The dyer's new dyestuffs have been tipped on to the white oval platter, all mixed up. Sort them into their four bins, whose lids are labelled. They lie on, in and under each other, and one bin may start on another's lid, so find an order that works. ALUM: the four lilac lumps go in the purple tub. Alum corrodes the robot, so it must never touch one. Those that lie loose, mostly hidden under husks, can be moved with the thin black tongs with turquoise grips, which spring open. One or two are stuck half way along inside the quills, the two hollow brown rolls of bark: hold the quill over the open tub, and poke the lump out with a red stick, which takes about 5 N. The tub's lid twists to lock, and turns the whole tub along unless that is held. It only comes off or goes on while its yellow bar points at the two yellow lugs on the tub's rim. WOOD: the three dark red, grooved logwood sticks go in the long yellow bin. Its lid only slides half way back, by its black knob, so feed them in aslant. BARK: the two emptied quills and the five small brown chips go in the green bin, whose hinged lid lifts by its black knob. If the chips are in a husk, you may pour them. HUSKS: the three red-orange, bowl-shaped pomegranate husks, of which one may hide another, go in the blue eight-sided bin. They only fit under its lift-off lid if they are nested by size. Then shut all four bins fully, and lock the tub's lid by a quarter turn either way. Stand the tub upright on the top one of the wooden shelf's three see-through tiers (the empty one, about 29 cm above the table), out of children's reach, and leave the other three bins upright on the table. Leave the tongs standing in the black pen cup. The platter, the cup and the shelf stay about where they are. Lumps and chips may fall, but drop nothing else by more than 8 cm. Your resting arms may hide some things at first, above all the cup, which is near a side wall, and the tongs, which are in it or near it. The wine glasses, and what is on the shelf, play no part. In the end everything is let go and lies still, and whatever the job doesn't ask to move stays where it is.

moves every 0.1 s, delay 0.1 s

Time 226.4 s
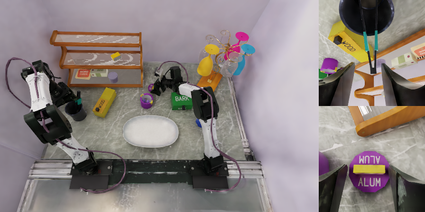C560 R499738417415540535539500592069 L393702374509599510431499572044

hold
hold
hold
R499500499500499500460 L512489504507512500540
R499500499500499500460 L524478509515524499540
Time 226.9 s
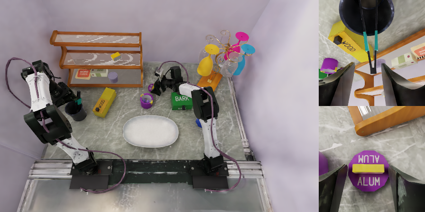C560 R500738417415540535539500592064 L393702374509599510431499572049

R499500499500499500460 L540455513527540502534
R499501499500499500460 L551436516538553505508
R499501499499499500460 L556434515544559509505
R500501499499499500460 L558439516547562512500
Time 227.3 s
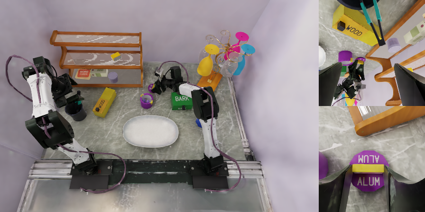C560 R500738417415540535539500592050 L406687379515594532466474590089

R500496496497499499490 L557455518548562515500
R500491493496498498490 L557471519548562517500
R502472484495494498490 L556485520549560520500
R503453475496489499490 L555489522553558522500
